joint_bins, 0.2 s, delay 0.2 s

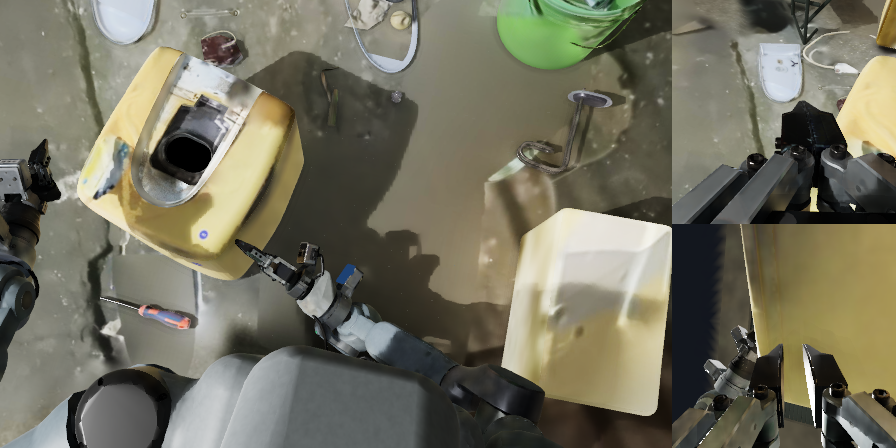R joints -48 81 -53 54 109 -1 -65, 271 240 277, 31 86 41, 14 38 -91, 14. L joints 149 -45 -85 -122 -72 -2 -7, 337 568 433, 88 24 -42, 26 -97 0, 0. Camera 104 17 1443, 20 5 -98, 23 -97 0

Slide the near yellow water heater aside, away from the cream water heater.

129 128 125 131 131 131 132 38 128 128 128 128 128 128 128 0
